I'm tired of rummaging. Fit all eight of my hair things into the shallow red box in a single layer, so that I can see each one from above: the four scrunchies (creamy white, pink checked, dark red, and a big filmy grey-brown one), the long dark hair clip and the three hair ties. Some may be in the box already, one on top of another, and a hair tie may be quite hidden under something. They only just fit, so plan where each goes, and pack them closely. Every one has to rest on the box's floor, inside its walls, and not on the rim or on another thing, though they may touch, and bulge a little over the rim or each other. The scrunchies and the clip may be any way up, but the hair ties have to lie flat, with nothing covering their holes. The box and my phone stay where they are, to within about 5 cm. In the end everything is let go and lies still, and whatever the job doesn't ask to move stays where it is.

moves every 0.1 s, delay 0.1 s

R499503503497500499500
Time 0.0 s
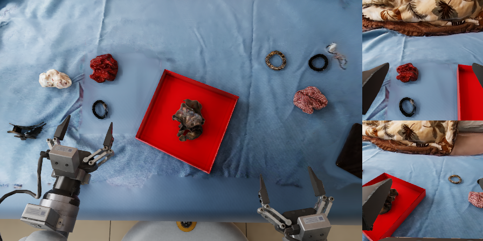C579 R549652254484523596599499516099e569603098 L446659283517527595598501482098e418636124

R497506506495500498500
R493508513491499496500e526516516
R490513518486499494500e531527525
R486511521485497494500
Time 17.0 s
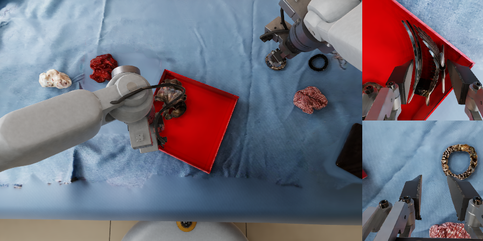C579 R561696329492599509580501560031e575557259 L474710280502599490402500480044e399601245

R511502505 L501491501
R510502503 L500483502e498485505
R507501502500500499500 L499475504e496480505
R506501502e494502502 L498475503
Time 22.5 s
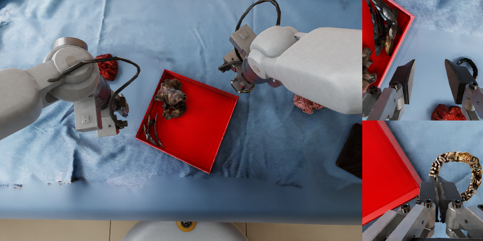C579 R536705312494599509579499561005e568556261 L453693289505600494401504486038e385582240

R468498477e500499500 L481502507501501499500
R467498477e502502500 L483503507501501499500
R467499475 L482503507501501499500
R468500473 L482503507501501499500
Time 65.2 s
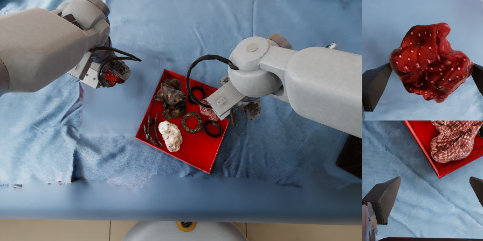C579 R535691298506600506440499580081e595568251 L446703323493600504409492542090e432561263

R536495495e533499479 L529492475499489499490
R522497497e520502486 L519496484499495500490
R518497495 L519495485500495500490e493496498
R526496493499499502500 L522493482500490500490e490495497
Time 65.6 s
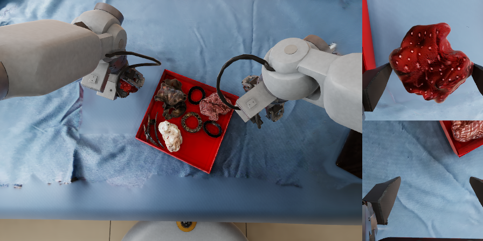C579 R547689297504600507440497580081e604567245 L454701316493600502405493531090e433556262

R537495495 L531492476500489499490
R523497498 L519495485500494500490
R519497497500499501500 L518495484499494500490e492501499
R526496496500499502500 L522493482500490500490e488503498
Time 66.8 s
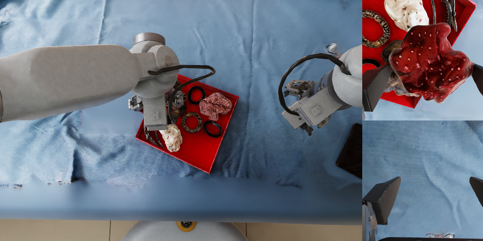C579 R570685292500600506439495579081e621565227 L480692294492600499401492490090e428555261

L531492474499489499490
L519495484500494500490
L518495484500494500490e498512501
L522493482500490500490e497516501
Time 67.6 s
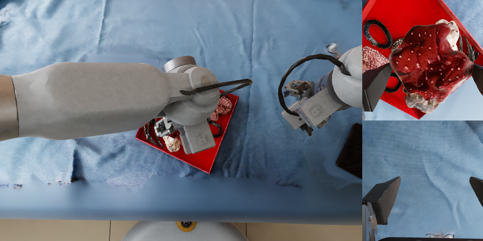C579 R570685292500600506439495579081e621565227 L496687279493600497407492465090e429563262

L530492475499490500490e506522503
L519496484499494499490
L516506486500494500490
L519515483500491501490
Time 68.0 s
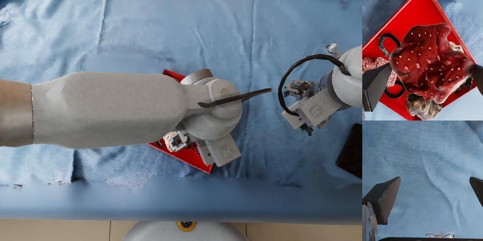C579 R570685292500600506439495579081e621565227 L505685272493600496412492453090e431569263

L517526486499495500490e510535501
L506532497e501539498
L498536500
L500534501
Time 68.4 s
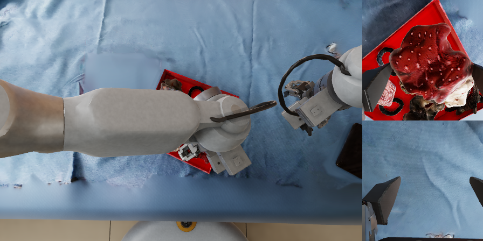C579 R570685292500600506439495579081e621565227 L509696268493600495415491448090e435580263

L501533501
L500532500e501534494
L500525501e497532493
L500518498
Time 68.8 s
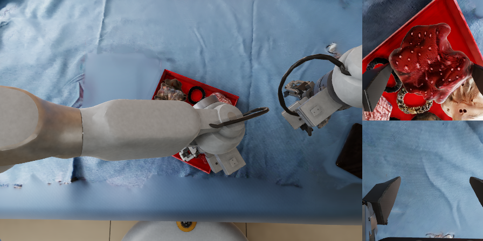C579 R570685292500600506439495579081e621565227 L509707269493600496415492448090e436589262

L500508501500499500514
L501503501500500500508
L501500501501500500507
hold
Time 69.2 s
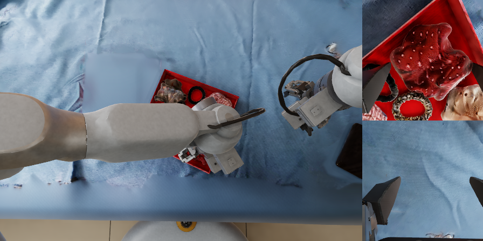C579 R570685292500600506439495579081e621565227 L509712268492600495415491447096e436594260

hold
hold
hold
L501492501
L501484501
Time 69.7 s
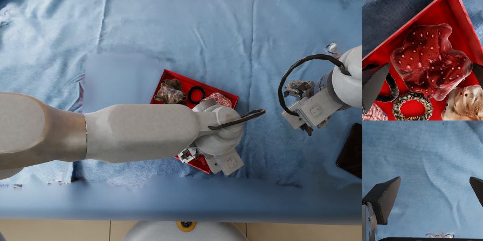C579 R570685292500600506439495579081e621565227 L509712268492600496415491447097e435594260

L498472500e487494500
L494466500e482491499
L495465499
L486471497
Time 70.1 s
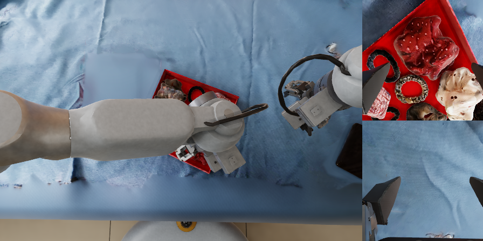C579 R570685292500600506439495579081e621565227 L507701269492600496416491447097e430590261

L475477495
L468480494
L481487494
L481488495
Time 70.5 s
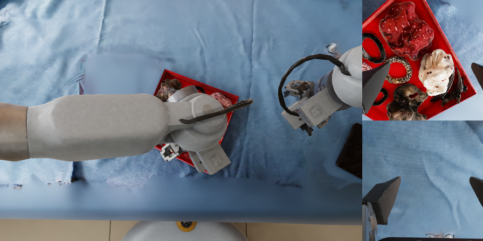C579 R570685292500600506439495579081e621565227 L498692269492600496416492447097e420584260

L474485494
L466483495
L480489494e483481495
L480489494e484479494
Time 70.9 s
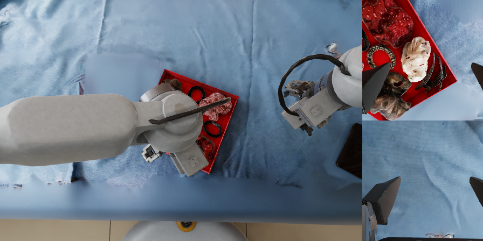C579 R570685292500600506439495579081e621565227 L488686268493600496416492447097e410578257

L473485496
L466483495
L480489495
L480489495
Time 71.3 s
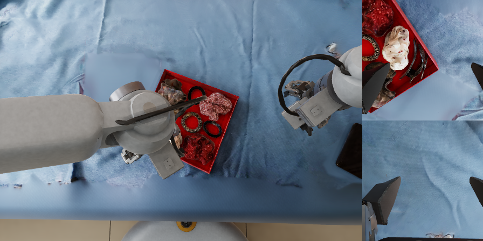C579 R570685292500600506439495579081e621565227 L477681267493600496416492447097e401571252

L473486495e478481484
L466483496e473478480
L480488496
L482490495
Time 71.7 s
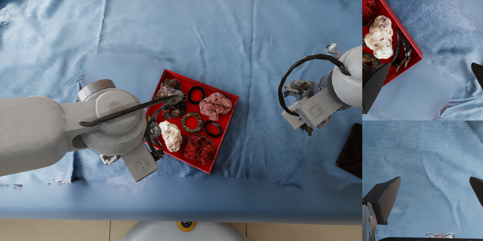C579 R570685292500600506439495579081e621565227 L467676266493600496416492447097e392565247

L480490495
L479490497
L484491497e490485488
L487493497e493485491
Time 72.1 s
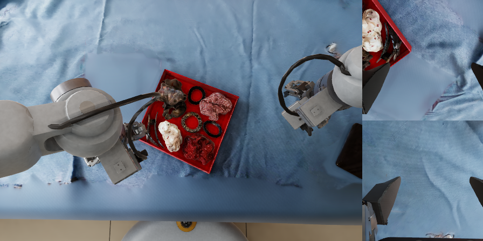C579 R570685292500600506439495579081e621565227 L459672265493600496416492447097e386562241

L490494498
L492496497
L493496498
L493497498
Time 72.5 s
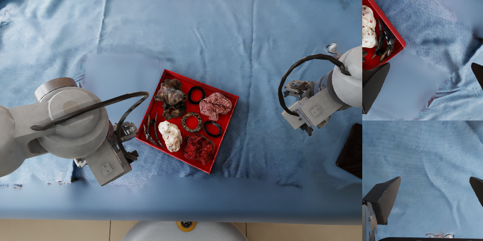C579 R570685292500600506439495579081e621565227 L456670265493600496415492447097e384559238

L493497498e498489496
L493496498e499488496
L494496499
L497499499
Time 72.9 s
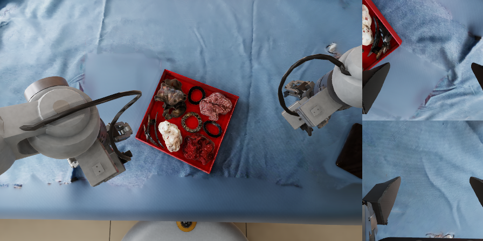C579 R570685292500600506439495579081e621565227 L453669264492600496415491447097e383556237

L499500499
hold
hold
hold
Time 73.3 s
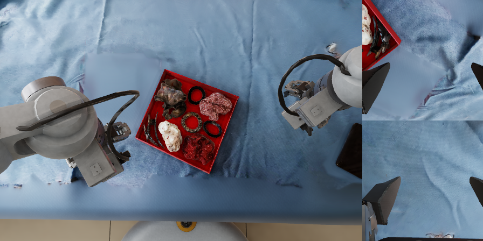C579 R570685292500600506439495579081e621565227 L452668264492600496415491447097e382555236

hold
hold
hold
hold
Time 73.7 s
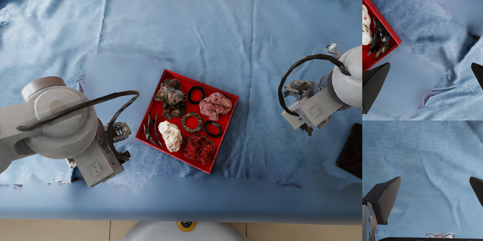C579 R570685292500600506439495579081e621565227 L452668264492600496415491447097e382555236

hold
hold
hold
hold
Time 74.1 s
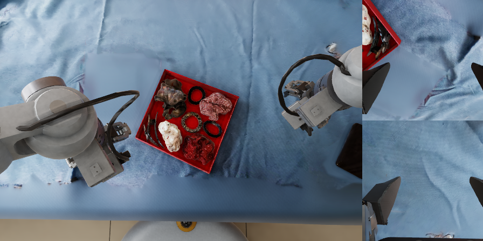C579 R570685292500600506439495579081e621565227 L452668264492600496415491447097e382555236

hold
hold
hold
hold
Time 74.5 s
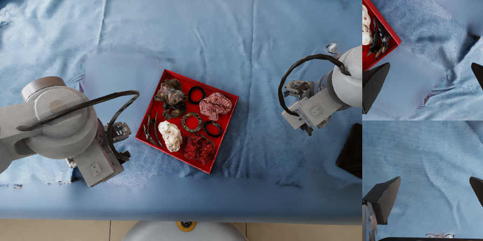C579 R570685292500600506439495579081e621565227 L452668264492600496415491447097e382555236

done
